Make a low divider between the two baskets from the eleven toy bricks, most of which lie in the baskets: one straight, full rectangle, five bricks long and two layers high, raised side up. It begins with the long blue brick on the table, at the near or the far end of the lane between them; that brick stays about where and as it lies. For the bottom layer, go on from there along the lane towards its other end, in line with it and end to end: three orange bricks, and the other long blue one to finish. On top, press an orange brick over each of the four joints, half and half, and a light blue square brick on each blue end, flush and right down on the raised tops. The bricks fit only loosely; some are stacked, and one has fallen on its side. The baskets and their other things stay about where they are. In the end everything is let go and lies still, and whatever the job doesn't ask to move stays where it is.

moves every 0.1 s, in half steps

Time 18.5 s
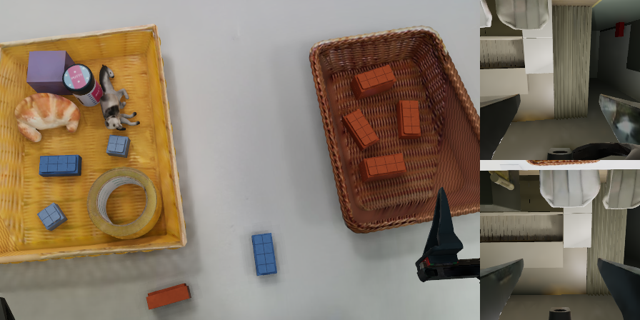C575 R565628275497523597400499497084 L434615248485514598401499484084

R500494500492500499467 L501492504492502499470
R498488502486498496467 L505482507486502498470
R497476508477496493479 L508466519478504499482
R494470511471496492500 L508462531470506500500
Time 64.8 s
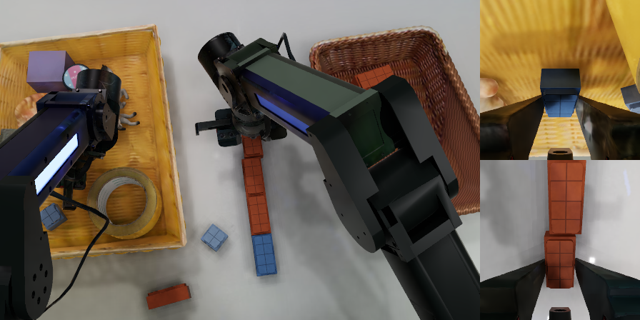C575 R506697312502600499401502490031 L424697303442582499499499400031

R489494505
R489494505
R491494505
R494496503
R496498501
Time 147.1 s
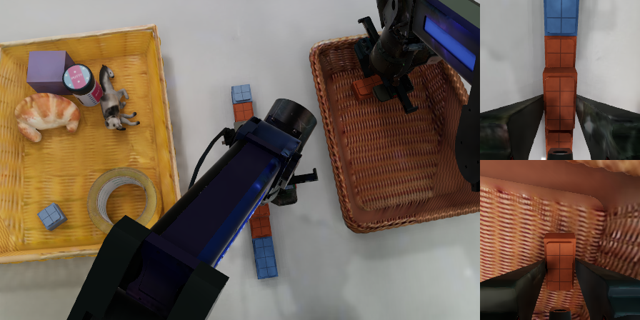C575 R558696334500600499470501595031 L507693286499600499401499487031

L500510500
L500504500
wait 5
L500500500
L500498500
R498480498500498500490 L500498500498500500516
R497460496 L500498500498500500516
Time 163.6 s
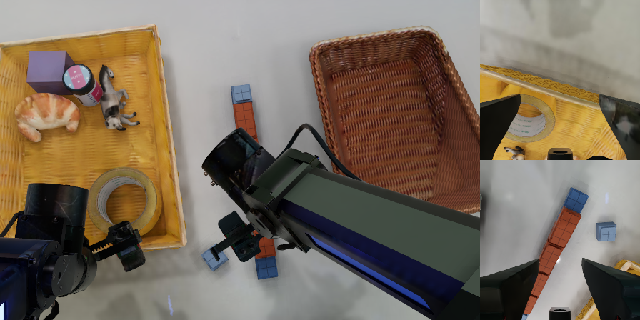C575 R508671272497600505414500448047 L448673260496600508408499461083

R461518475497496496500 L475484505506510501500
R451524473495494495500 L475482505504510501500
R436530467495492495500 L467478504504508501500
R459522475497496496500 L479484503504506499500
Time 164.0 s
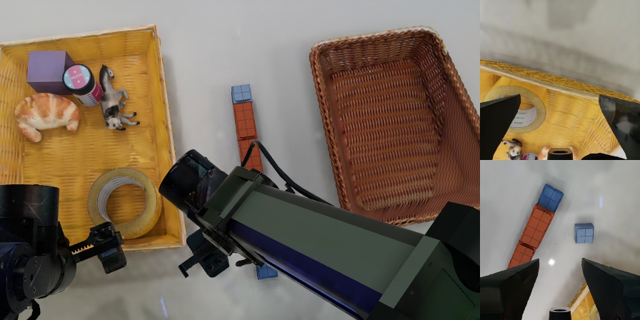C575 R498674268498600502417500444047 L443671260495599510406499465083

R467530476497498496500 L488486502504506499500
R468538480497496496500 L490488501
R465544477497494496500 L488486502
R476530485 L492490503
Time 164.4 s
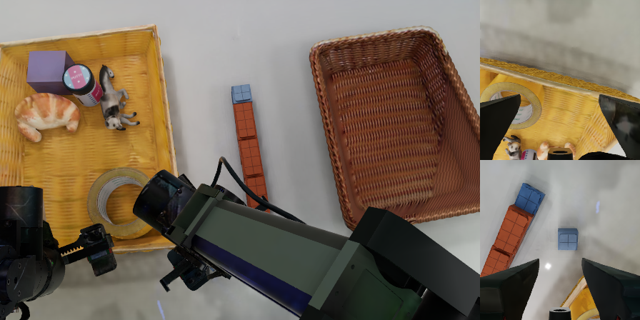C575 R492680264500600500419500442047 L440669260496599511406500466083

R485528492 L498494502
R491528495 L501494504
R493530493 L501494504
R495526493 L501494504
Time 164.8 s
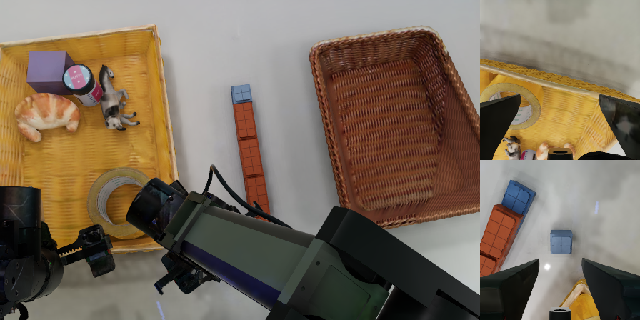C575 R489685263500600500419500442047 L440669260496599511406500467083

R495522493498500498500 L501496504
R499516496 L501498504
R501516496 L499498504
R502518496
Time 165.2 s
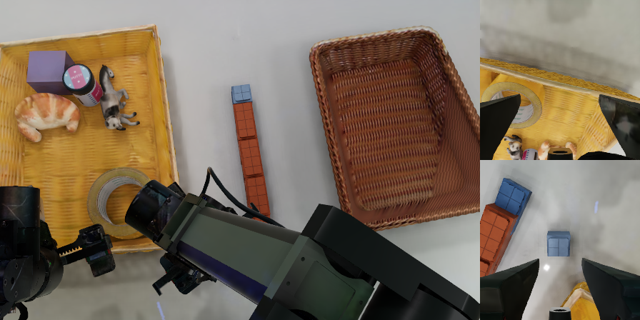C575 R489687263500600499419499441047 L440669260496599511406500467083

R502522496
R501518496
R501512496
R501508496
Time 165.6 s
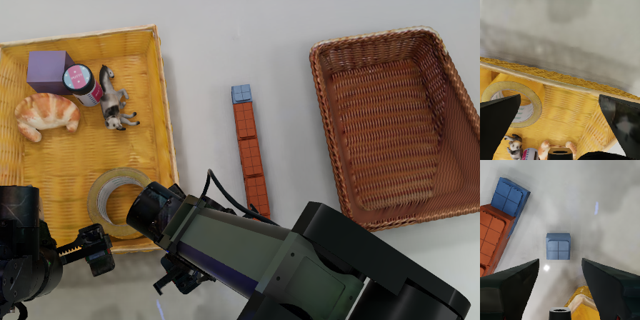C575 R489689263500600499419499441047 L440669260496599512406500467083

R503506494
R503506494
R503506494
R505506495
R504504497
R504502499
R504502499
hold
R504514501
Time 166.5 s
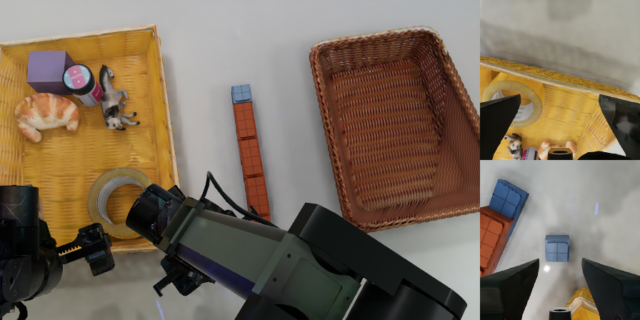C575 R489690263500600499419500442047 L440669260496599512406500467083

R504524501
R504522502
R501516504
R501514504
